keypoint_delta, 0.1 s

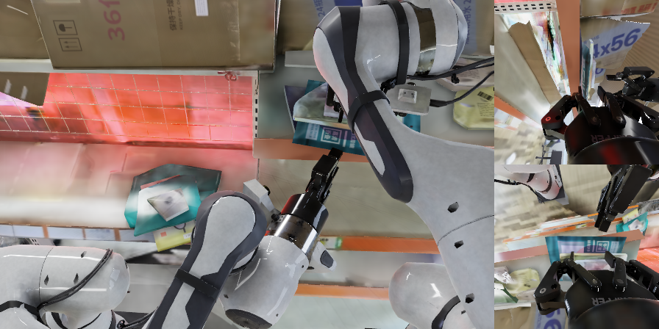R 210 620 606, 2 100 10, -98 0 21, 74. L 161 681 558, 47 0 88, 0 -100 0, 43. Camera 1086, 0 78 63, 100 0 0

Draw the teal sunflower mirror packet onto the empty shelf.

R501521513496502487496501488 L516501526501499499501499499
